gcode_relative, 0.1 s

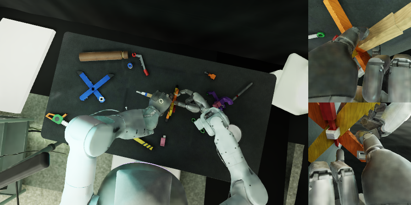R 463 -87 114, -9 96 -26, -72 11 68, 40, tips -52 -72 200, -49 -120 200, -27 -79 96, -7 -82 91, 12 -87 82. L 446 -34 89, 16 -4 -99, 97 -19 16, 14, tips -46 84 191, -50 113 194, -26 78 96, -7 82 92, 11 86 82. Camera 381 10 1287, 4 1 -100, 16 -99 0

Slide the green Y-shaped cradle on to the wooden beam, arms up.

T1 G91 G1 X0.2 Y2.2 Z0.0 A0.0 B0.0 C0.0 S42.3
T2 G91 G1 X0.0 Y0.0 Z0.0 A0.0 B0.0 C0.0 S0.0
